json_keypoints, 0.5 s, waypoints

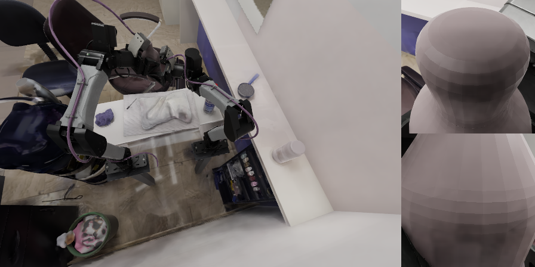R 310 -1 355, 40 91 -6, 92 -40 2, 88. L 311 1 392, 36 -82 -45, -91 -41 3, 64. Camera -249 3 899, 35 -21 -91, -26 -96 12
{"right": {"points": [261.8, -110.4, 361.9, 260.8, 20.9, 353.8, 359.6, -22.6, 356.3]}, "left": {"points": [268.6, 99.1, 445.6, 273.0, -16.7, 393.3, 349.7, 17.8, 391.0]}}

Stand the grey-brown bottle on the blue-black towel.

{"right": {"points": [245.4, -142.9, 357.4, 244.2, -11.4, 348.1, 343.9, -55.9, 347.4]}, "left": {"points": [269.7, 128.6, 450.5, 287.8, 14.9, 398.8, 356.0, 53.1, 397.8]}}
